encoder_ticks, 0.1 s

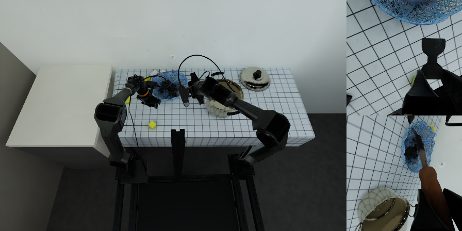R joints 47 89 -78 -21 51 -53, 313 -45 287, 56 22 -80, 75 28 60, 30. L joints -14 104 -70 -15 56 18, 330 163 114, 1 -26 -97, -41 -88 23, 33. Camera -197 43 1008, 46 1 -89, -3 -100 -2
2583,3058,1163,1811,2626,1446,30,1883,3236,1255,1875,2685,2251,33

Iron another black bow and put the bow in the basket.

2591,3094,1138,1804,2616,1465,0,1865,3248,1227,1868,2703,2227,0
